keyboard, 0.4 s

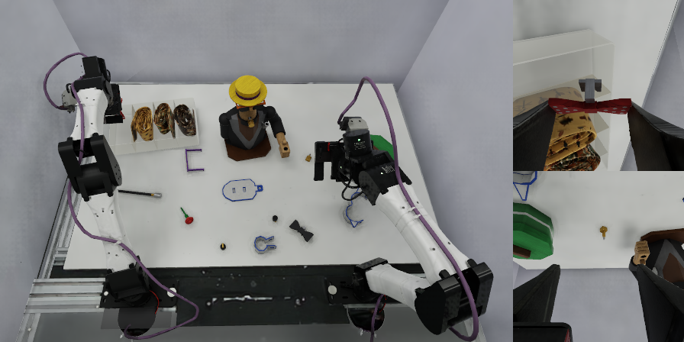R 235 782 466, -9 70 71, -100 -4 -9, 91. L -440 859 728, -34 84 43, -15 -50 85, 69. Camera 962, 2 87 50, 100 -3 0

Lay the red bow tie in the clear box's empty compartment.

L> f17 s1 x40
